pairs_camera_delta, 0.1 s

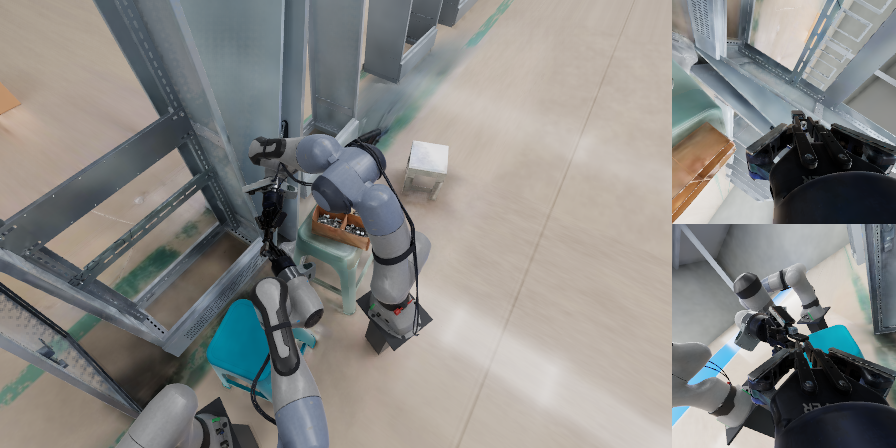R -236 44 1110, -3 92 -39, -85 18 50, 14. L -236 64 1101, -51 -58 63, -54 -35 -77, 19. Camera 1208, 0 -54 -84

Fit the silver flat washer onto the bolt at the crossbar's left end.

R: grip=-14 | L: position x=+0 y=+0 z=+0 rotation rx=-0.1 ry=+0.0 rz=+0.1 grip=-19
